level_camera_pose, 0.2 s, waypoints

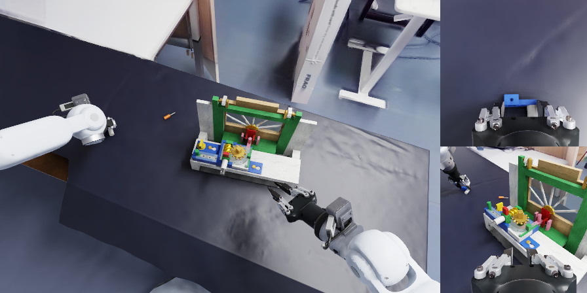R 144 712 228, -48 57 66, 80 -1 60, 24. L -431 884 511, -24 86 44, 91 4 42, 54. Camera 898, 0 90 44, 100 0 0
R536678307452557566580499560024 L392721378476586544591504542054

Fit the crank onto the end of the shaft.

R536678307451558565580500560024 L392719377476587544591504541042
